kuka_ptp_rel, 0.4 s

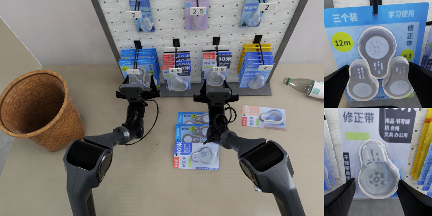R joints 36 138 -77 39 -58 -20, 553 -79 132, 100 2 -5, 2 -100 -1, 65. L joints -17 119 -59 -23 -54 15, 541 207 175, 100 3 -5, 3 -100 1, 90. Camera 4 -2 927, 48 13 -87, 8 -99 -11

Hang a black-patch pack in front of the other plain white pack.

R: PTP_REL {A1 -0.01, A2 0.06, A3 0.03, A4 -0.04, A5 -0.03, A6 0.04}
R: GRIP(24.2)
L: PTP_REL {A1 -0.12, A2 -0.08, A3 -0.02, A4 -0.37, A5 -0.14, A6 -0.11}
L: GRIP(51.1)
